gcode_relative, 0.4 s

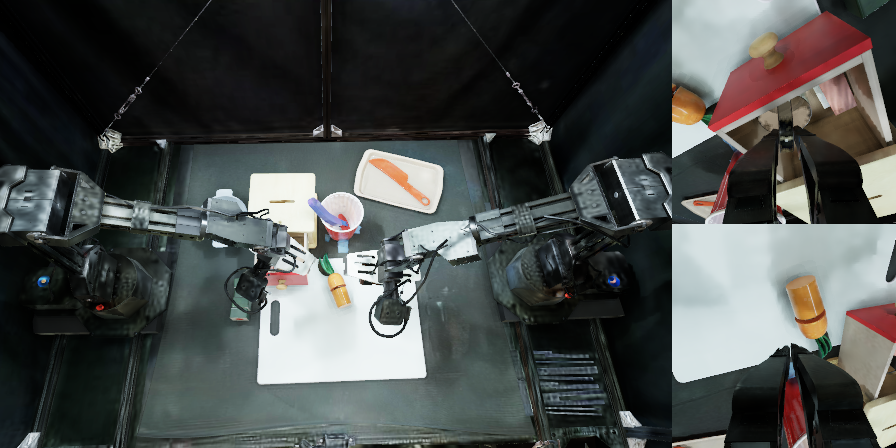R -7 -69 101, 0 30 -96, 2 96 30, 0. L 58 89 89, 15 -9 -98, 50 86 0, 12. Camera -239 9 919, 40 -3 -91, -3 -100 1

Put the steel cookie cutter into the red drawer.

T2 G91 G1 X0.1 Y-0.5 Z-4.9 A0.0 B0.0 C0.0 S0.0
